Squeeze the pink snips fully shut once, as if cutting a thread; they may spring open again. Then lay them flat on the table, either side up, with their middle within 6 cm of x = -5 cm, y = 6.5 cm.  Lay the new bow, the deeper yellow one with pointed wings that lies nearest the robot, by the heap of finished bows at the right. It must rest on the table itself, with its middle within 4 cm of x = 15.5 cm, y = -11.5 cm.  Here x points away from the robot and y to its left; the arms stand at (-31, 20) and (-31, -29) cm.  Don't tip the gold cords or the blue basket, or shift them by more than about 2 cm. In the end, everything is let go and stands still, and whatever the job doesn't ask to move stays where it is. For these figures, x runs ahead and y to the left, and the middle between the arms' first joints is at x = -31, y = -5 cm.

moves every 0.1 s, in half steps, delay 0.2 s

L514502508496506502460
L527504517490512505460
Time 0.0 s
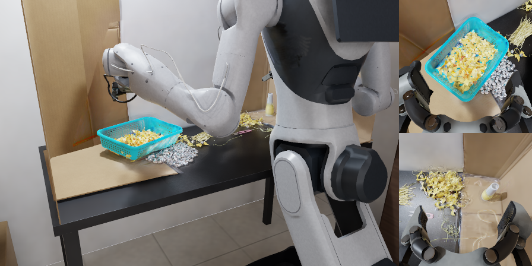C520 R580569636452557566579496561121e649566534 L442565537494558581600501507121e507551444

L546506529483520508460e464470470
L558508536479524511461e450460466
L544512523483518508473
L545512526486518508488
L554514531482522510500e449468494
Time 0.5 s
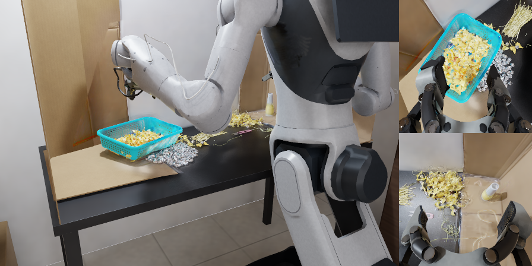C520 R580569636452557566579496561121e649566534 L452566544501568574599508492053e500546441

L546506529486518508500e450464490
L545510526483518508500
L555516532480520509500
L549508531487518509500
L547510530487520509500e445466520
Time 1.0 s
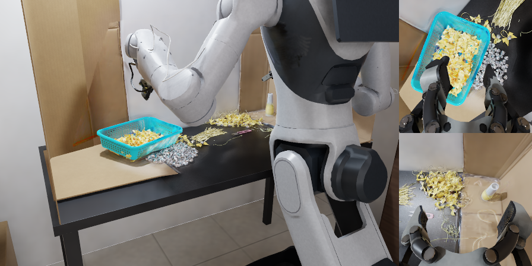C520 R580569636452557566579496561121e649566534 L464570551506579561596512475051e489540442

L554514534483522508500e430456532
L549512531483520508500
L549514531485518509500
L553518536485518509500e455482561
L553516536486518508500e456480562
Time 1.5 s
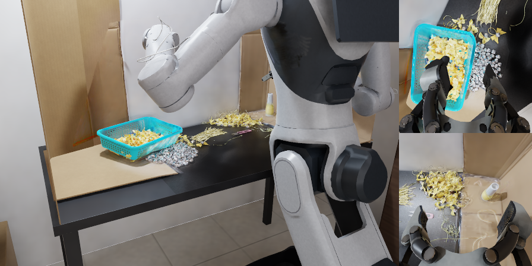C520 R580569636452557566579496561121e649566534 L477573558509587549589514458051e477535452

L550516534485520509500
L555520537486520508500
L559518542487518506500e490510584
L560520540486518508500e492502585
L555522540485518509500
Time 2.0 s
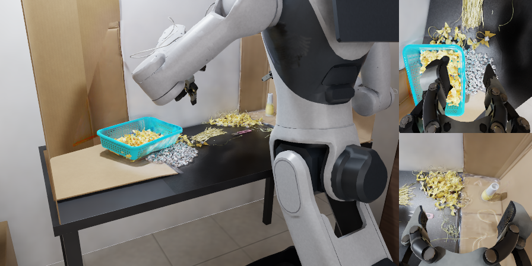C520 R580569636452557566579496561121e649566534 L491579567510593535580513442051e472535469

L560524540486518508500
L538514526493510503500e486478553
L533514523492510505500
L539524529489512507500
L559528537487516506500
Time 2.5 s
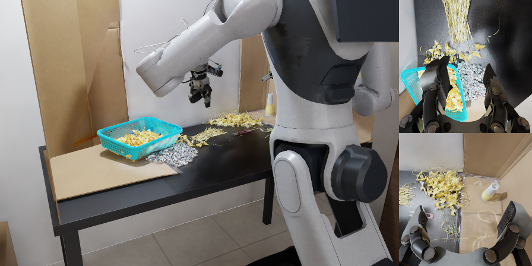C520 R580569636452557566579496561121e649566534 L502584575507597523572511431051e471534488

L535516524492510505500e495472556
L532516525494508506500
L539526529491510506500
L559532534490514505500
L534520521493508503500e510478551
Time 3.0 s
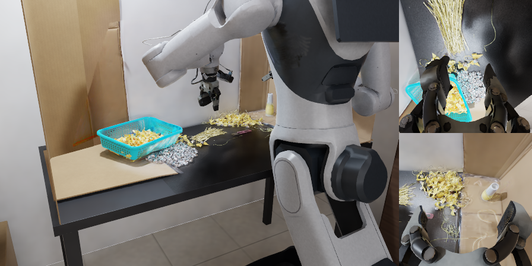C520 R580569636452557566579496561121e649566534 L514590582505599514564507424051e474531503

L531520522493506503500e511474550
L535528531491508506500
L556532535492510505500
L534520521496506502500
L532522520496506502500e522476544
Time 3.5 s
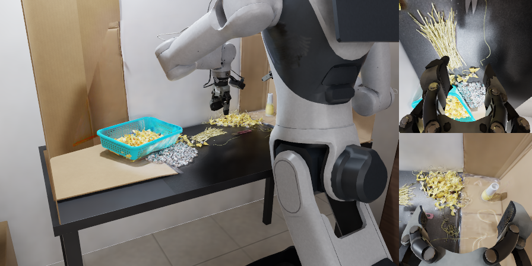C520 R580569636452557566579496561121e649566534 L525597589503600507558504418051e482529518

L540532530493506503500e537470558
L549534535494508506500
L528522523497504505500
L529522518496502502500
L528526523497502501500e539480536
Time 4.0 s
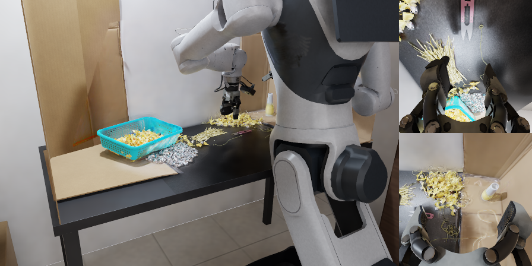C520 R580569636452557566579496561121e649566534 L535604595501600503553502415051e493526529

L536526522497504501500e539478536
L518520521500504504500
L519516514
L514512508
L513512506
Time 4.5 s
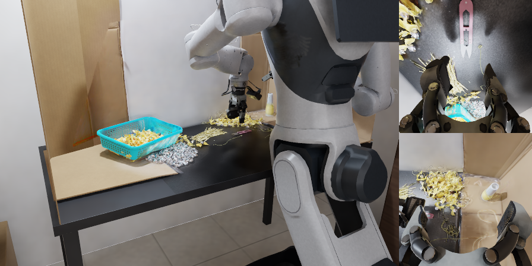C520 R580569636452557566579496561121e649566534 L542609600500600501551501414051e501524536

L511512505497500501500e519486514
L511510505e518484516
L504506509
L506506506
L508506505
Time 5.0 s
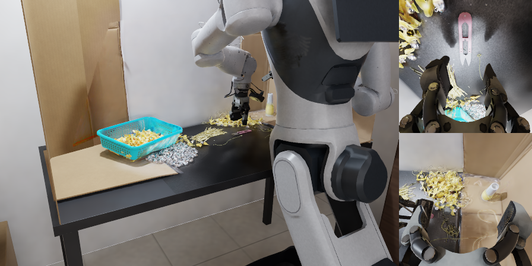C520 R580569636452557566579496561121e649566534 L545611602500600500552500414051e506523538

L507508504
L504506500
hold
hold
hold
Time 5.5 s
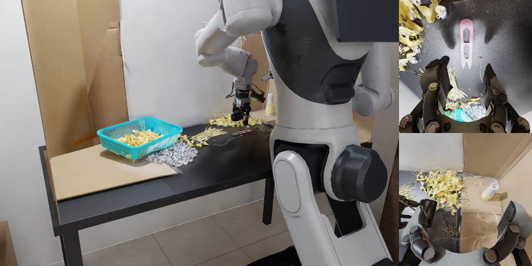C520 R580569636452557566579496561121e649566534 L546612603500600500552500414051e508523539

L502506501
L502512501
L503514499
L501510498
L503508499
L502510501
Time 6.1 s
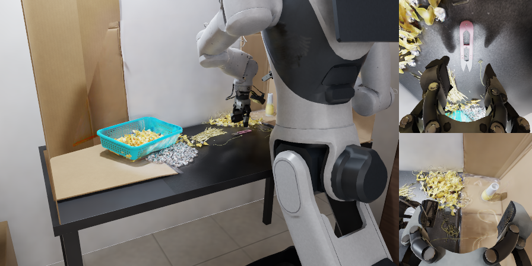C520 R580569636452557566579496561121e649566534 L546614603500600500552500414051e510524539

L502514501
L500510500
L501510498
L503510499
L503512499
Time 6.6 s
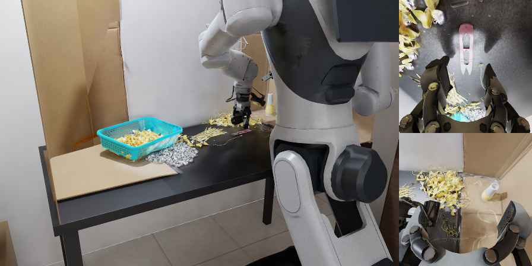C520 R580569636452557566579496561121e649566534 L546617603500600500552500414051e512525539

L502510501
L500510500
L502510501
L503510499
L501510498
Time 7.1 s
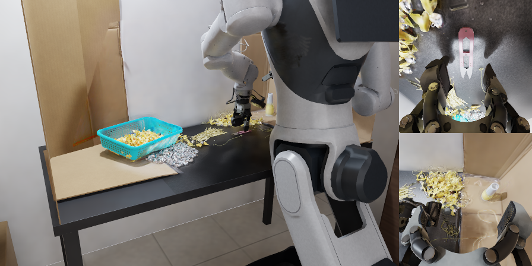C520 R580569636452557566579496561121e649566534 L547619603500600500552500414051e514525539

L500512500
L500510500
L501508498
L498506499
L500506500
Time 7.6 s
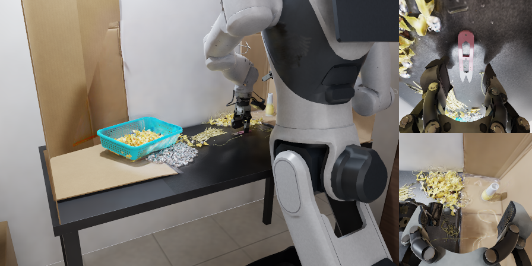C520 R580569636452557566579496561121e649566534 L547622603500600500552500414051e515526539

L500506500
L501506498
L501506498
L501508498
L500508500
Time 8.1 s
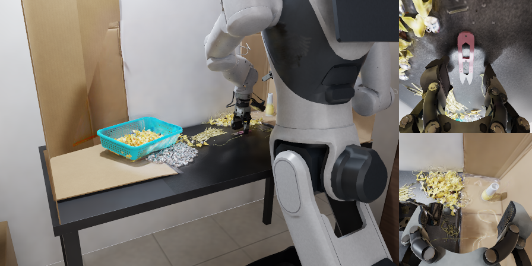C520 R580569636452557566579496561121e649566534 L547623603500600500552500414051e516527539

L500506500
L500506500
L500500500
hold
hold
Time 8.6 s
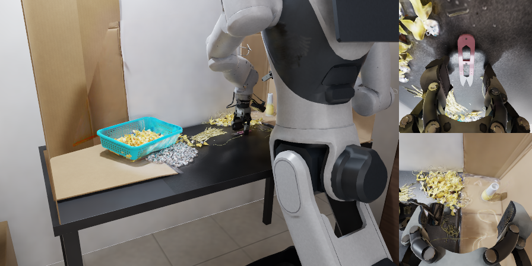C520 R580569636452557566579496561121e649566534 L547624604500600500551500414051e517527539

hold
L500500500500500500460
L500500500500500500460
L500502500500500500462
L500502500500500500480
L498502499500500500486
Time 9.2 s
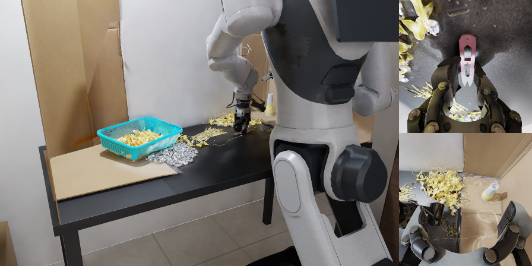C520 R580569636452557566579496561121e649566534 L547624604500600500551500414015e517527539

L498502499500500500486
L500500500500500500486
L500496500
L500492500
L497474498500502500490
L497458498500504500490
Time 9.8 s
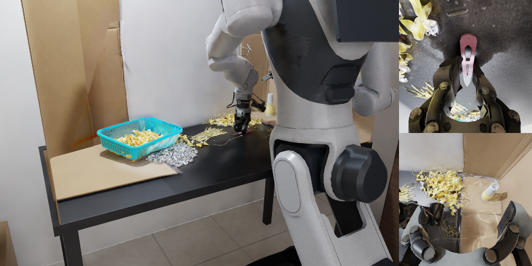C520 R580569636452557566579496561121e649566534 L547623603500600500551500414015e515526539

L494452491503510499490
L493454481503516499490
L491472487500510500490
L497488501
L501494503
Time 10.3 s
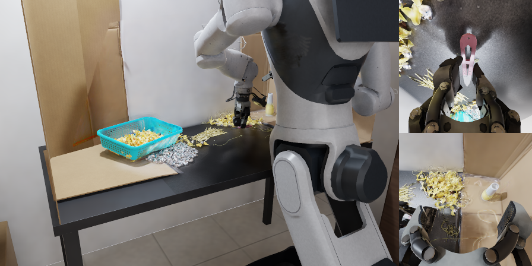C520 R580569636452557566579496561121e649566534 L545615599500600500544500410015e507524538

L501494503
L501494506
L500496504
L501496503
hold
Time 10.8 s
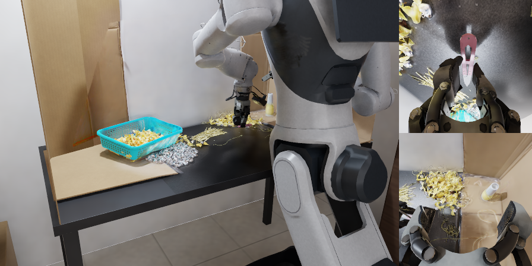C520 R580569636452557566579496561121e649566534 L545614600500600500544500410015e506524538

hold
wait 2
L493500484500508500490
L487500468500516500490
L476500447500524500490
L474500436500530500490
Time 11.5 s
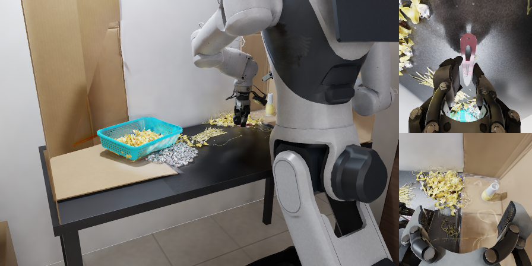C520 R580569636452557566579496561121e649566534 L545614597500600500539500408015e502523536

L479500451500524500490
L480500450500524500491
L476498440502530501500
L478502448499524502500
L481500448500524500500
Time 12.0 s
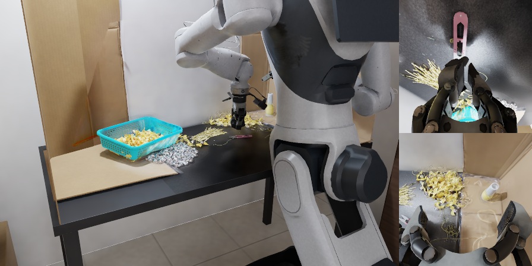C520 R580569636452557566579496561121e649566534 L539613583500600501515501401000e489522530

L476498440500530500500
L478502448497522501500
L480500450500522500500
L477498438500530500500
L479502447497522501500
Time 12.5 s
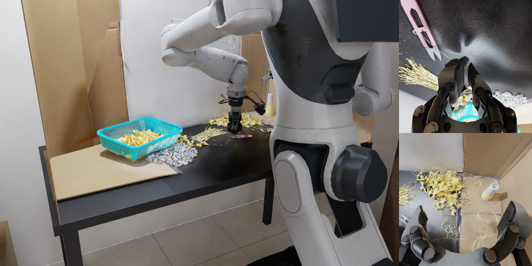C520 R580569636452557566579496561121e649566534 L534612570500600501493501400000e479519522

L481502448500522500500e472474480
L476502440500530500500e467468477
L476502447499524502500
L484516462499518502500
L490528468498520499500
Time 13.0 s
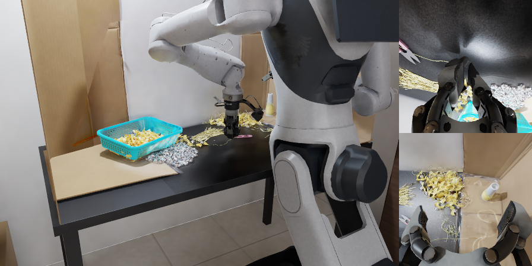C520 R580569636452557566579496561121e649566534 L529613557500600501471501404000e472515517

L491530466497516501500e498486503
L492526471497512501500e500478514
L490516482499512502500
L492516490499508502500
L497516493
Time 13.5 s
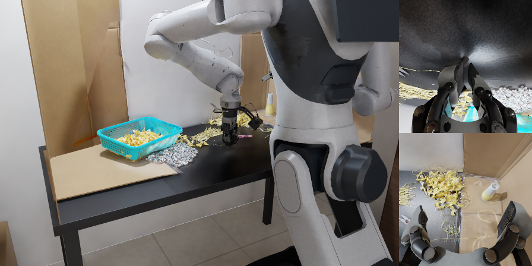C520 R580569636452557566579496561121e649566534 L527618551500600501458501409000e471512516

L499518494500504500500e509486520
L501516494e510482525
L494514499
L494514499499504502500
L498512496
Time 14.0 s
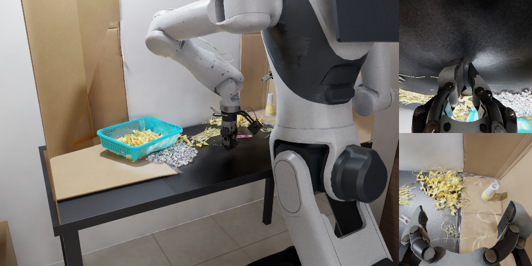C520 R580569636452557566579496561121e649566534 L527621550500600501455501411000e472511519

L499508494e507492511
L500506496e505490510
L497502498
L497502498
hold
